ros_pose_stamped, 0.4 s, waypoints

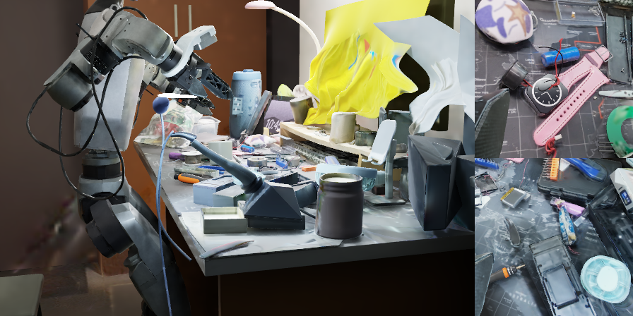R 165 -289 199, 75 30 -59, 35 -94 -2, 82. L 258 240 119, 81 -25 -53, -11 -95 28, 70. Camera -53 -1341 273, 23 96 -18, 97 -24 -1
right_pose: {position: {x: 0.1647, y: -0.2885, z: 0.1988}, orientation: {x: -0.877, y: -0.153, z: -0.446, w: 0.092}}
right_gripper: {position: 0.0822}
left_pose: {position: {x: 0.2577, y: 0.2401, z: 0.1185}, orientation: {x: 0.873, y: 0.016, z: 0.463, w: 0.150}}
left_gripper: {position: 0.0701}

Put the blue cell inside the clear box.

left_pose: {position: {x: 0.2976, y: 0.2204, z: 0.0875}, orientation: {x: 0.899, y: 0.086, z: 0.415, w: 0.108}}
left_gripper: {position: 0.0689}
